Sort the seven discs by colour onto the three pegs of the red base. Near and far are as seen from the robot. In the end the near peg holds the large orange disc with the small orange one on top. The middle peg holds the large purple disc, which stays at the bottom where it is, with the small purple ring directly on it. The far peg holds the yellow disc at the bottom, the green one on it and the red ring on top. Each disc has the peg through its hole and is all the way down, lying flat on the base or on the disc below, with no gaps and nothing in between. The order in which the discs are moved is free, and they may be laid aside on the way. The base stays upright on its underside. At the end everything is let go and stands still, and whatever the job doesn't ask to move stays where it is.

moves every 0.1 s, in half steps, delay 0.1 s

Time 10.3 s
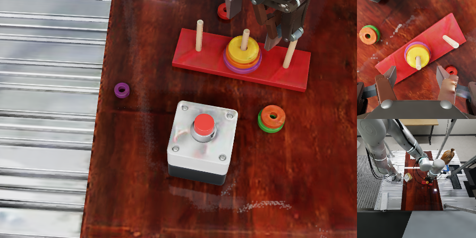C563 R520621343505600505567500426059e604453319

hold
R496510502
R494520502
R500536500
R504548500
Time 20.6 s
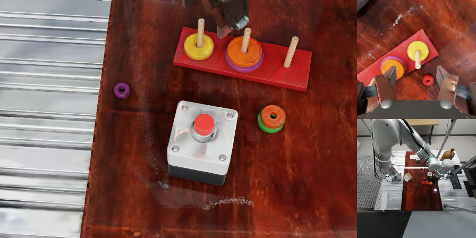C563 R506619347510599509565501424059e595458319

R571498483502508496506
R571508483500508498500
R547514489
R530518494500502498500
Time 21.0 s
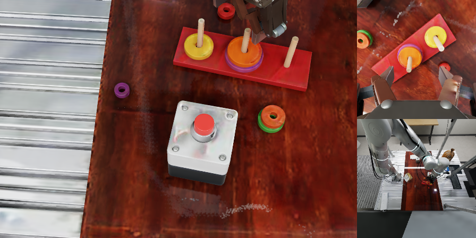C563 R518620344511599509561500421065e600455318

R514512497
R504504498
hold
hold
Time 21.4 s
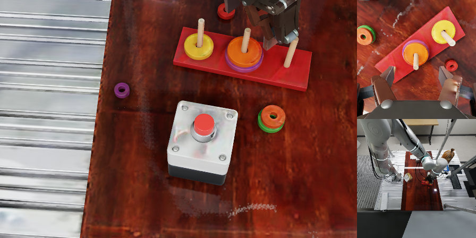C563 R519621344512599509561500421065e600455318

hold
R500508498
R500514498500496500500
R502528498
R504540498
R508546499
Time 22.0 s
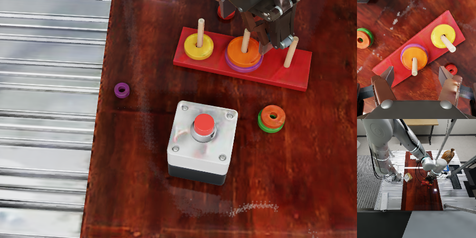C563 R518625343511599509562500422065e598456318

R508546499
R506536500
R506526500
R504514500
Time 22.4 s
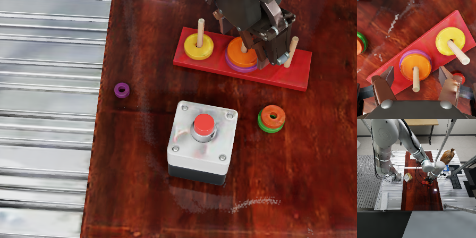C563 R519632343512599509562500422065e593459318

R502506500
hold
hold
hold
R500500500500500500460
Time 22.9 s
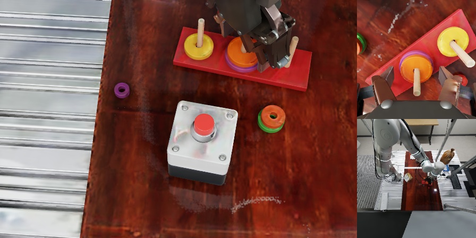C563 R519633343512599509562500422065e592459318

R500500500500500500460
R500500500500500500460
R500500500500500500460
R500500500500500500460
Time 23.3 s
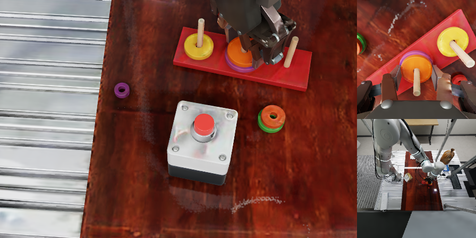C563 R519633343512599509562500422045e592459318

R500500500500500500460
R496492500500500500460
R494486500
R492472501
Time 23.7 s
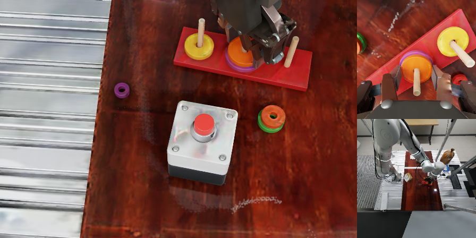C563 R520632343513599509562500422045e593459318

R490458499
R488448497
R490444499
R496446498
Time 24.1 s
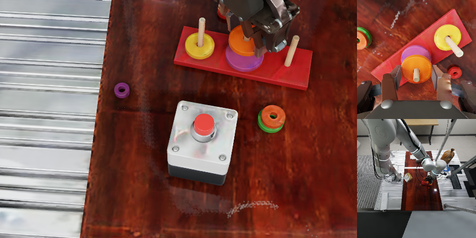C563 R519623344513599510562499422045e599455318

R502450496
R526464494
R550476493
R569492488
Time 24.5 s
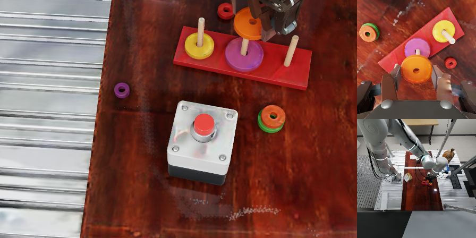C563 R523617343512599509562500422045e605452317

R573502483
R557510482
R539516486
R517510491
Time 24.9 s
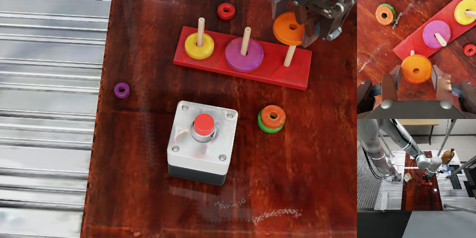C563 R533619340512599509562500421045e611449317

R510504495
hold
hold
R498498496
R498498496
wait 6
